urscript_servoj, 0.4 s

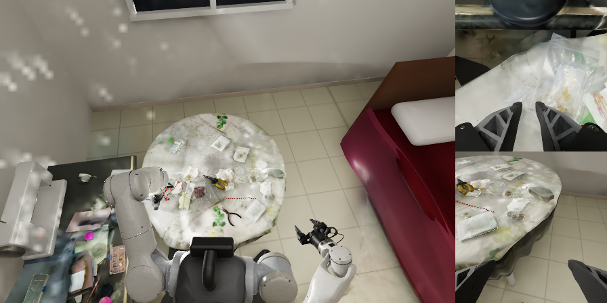R joints -128 -75 150 -122 6 29 73, 252 -405 124, 74 32 -59, 39 -92 0, 82. L joints -37 -75 92 -98 101 -18 30, 374 327 54, -6 22 -97, 98 21 -1, 16. Camera -83 -41 1305, 53 0 -85, 2 -100 1
servoj([-2.2395, -1.3138, 2.6192, -2.1237, 0.1075, 0.5119, 1.2780]) # right
rq_move(0) # right
servoj([-0.6429, -1.3133, 1.6080, -1.7056, 1.7689, -0.3100, 0.5231]) # left
rq_move(205) # left

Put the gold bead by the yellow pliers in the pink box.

servoj([-0.4027, -1.5521, 1.4183, -1.2860, 2.0625, -0.2707, 0.7292]) # left
rq_move(204) # left
